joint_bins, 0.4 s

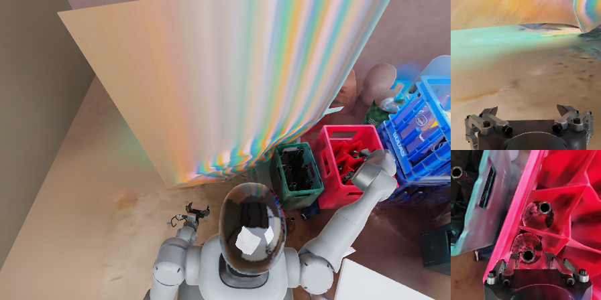R joints -127 -54 16 53 114 -14 -49, 538 -577 326, 17 8 -98, 44 -90 0, 38. L joints 85 -75 -24 -93 -11 13 -1, 410 229 105, 80 -9 -60, -12 -99 -2, 97. Camera -114 46 1592, 52 3 -85, 7 -100 0

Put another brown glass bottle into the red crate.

176 131 118 145 102 114 112 229 128 128 128 128 128 128 128 255
